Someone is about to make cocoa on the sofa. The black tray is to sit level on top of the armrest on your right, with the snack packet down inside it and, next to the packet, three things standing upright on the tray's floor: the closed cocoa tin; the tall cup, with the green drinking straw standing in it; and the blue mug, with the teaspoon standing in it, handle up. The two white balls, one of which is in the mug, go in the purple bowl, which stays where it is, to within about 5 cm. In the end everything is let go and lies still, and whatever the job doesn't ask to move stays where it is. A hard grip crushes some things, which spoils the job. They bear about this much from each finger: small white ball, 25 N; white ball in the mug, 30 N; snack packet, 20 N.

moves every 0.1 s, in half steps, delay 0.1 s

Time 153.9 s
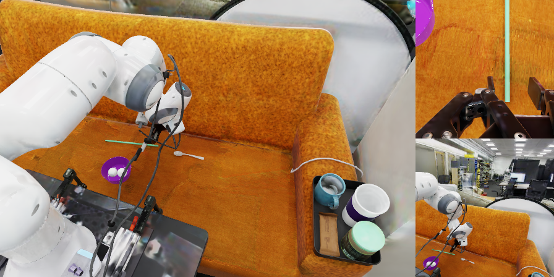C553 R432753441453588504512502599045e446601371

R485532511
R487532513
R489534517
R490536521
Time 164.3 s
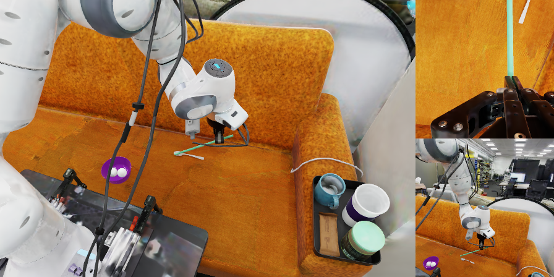C553 R511699400508599511497489599004e453545352

R630394423502490472496
R632394425502488472496
R634394426502488472496
R634394426500490470496
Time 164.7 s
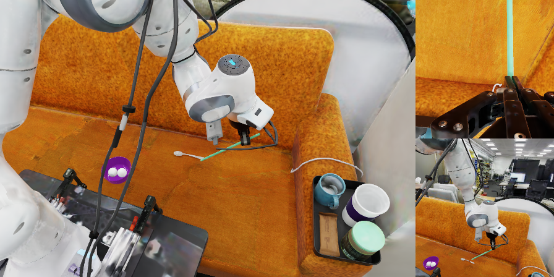C553 R529686390521597513492488599004e455539345

R634394428500490470496
R633394432500490470496
R633396434500488472496
R637396434500488472496
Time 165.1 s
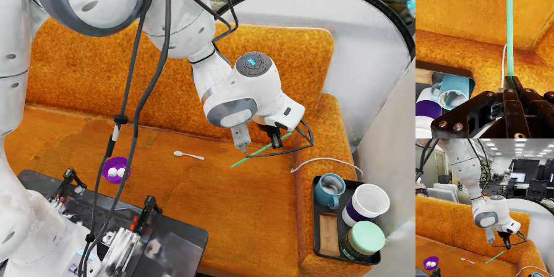C553 R552670377536592515486489599004e458534335

R643396436502490470496
R647396441502490470496
R646398445502490470496
R648398447500488470496
